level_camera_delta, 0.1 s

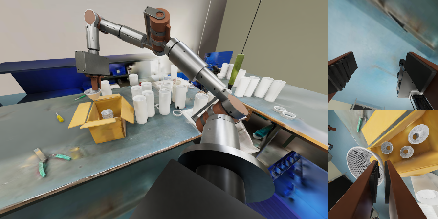R -327 220 503, -9 94 -33, 21 34 92, 7. L -675 561 -150, -2 100 0, 58 1 81, 72. Base. Head -55 34. Camera 514, 0 57 82, 100 0 0

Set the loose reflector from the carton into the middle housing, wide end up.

R533483539509497500497 L500500500500500500500 B500500500 E501500
